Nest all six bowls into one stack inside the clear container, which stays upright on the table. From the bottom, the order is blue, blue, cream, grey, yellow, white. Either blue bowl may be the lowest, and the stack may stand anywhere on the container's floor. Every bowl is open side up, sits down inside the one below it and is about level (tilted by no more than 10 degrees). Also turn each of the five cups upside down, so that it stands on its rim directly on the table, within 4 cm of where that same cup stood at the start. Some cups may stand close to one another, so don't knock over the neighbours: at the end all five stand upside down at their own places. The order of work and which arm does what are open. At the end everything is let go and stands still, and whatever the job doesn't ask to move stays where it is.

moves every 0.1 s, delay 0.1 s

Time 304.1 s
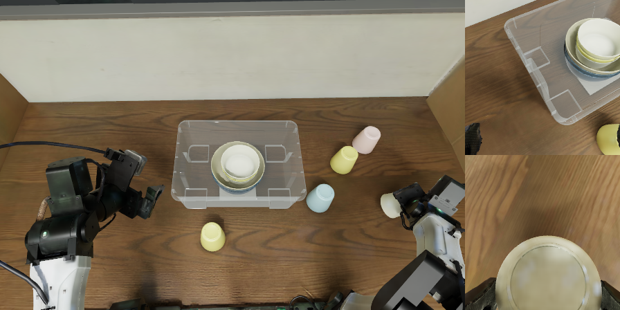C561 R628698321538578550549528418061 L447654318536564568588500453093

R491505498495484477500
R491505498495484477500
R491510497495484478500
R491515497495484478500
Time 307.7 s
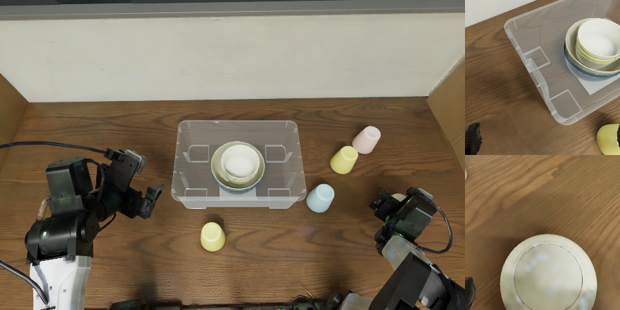C561 R624703321550560562577501436092 L447654318536564568588500453093

R504436504504500497500
R503438502503500498500
R503443503502500498500
R504447503502500498500
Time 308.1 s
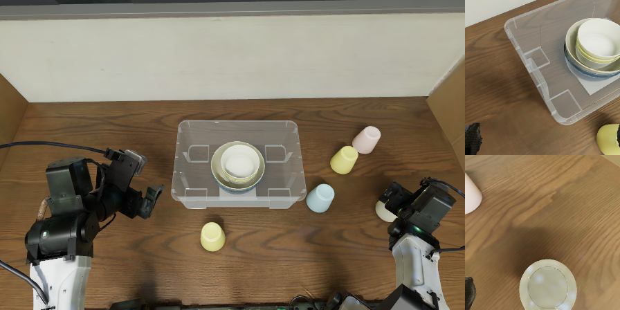C561 R624688320550562561577501436092 L447654318536564568588500453093

R504462504503500498500
R504473504504500497500
R504481503504500497500
R503483502503500498500
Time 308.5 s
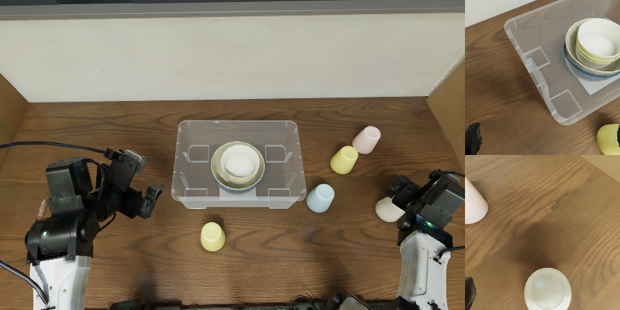C561 R624681321549562560577501436092 L447654318536564568588500453093

R503483502503500498500
R503483502503500498500
R503484503503500497500
R502489501
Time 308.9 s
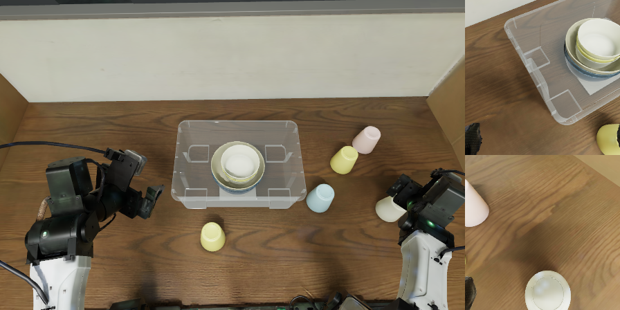C561 R624678321550561561577501436092 L447654318536564568588500453093

R501496500
hold
hold
hold
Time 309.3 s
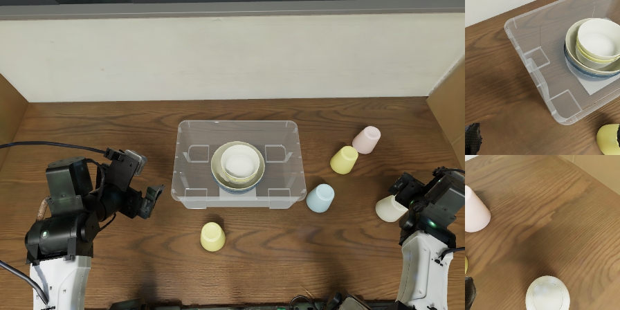C561 R625677321551560562577501436092 L447654318536564568588500453093

hold
hold
hold
hold
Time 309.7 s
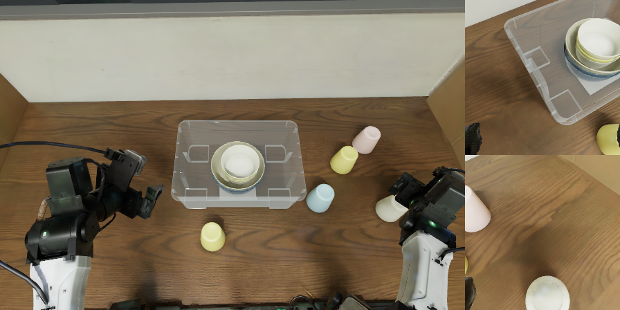C561 R625677321551560562577501436092 L447654318536564568588500453093

hold
hold
hold
hold
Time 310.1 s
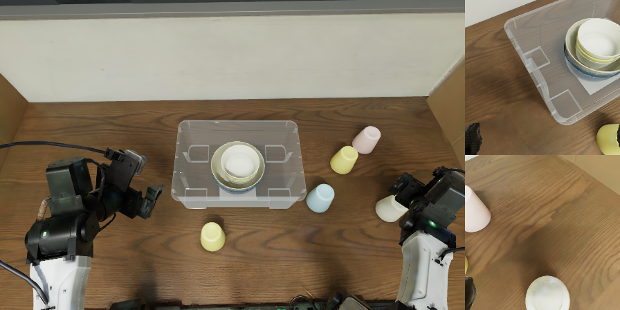C561 R625677321551560562577501436092 L447654318536564568588500453093

hold
hold
hold
hold
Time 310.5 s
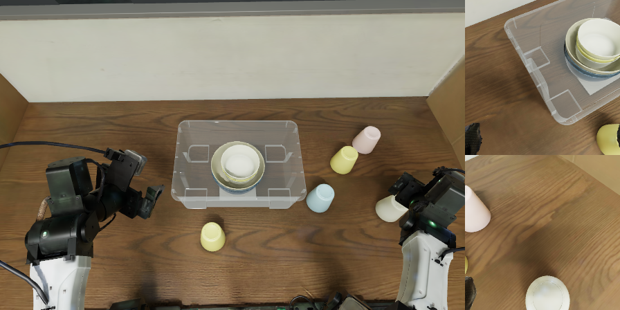C561 R625677321551560562577501436092 L447654318536564568588500453093

done
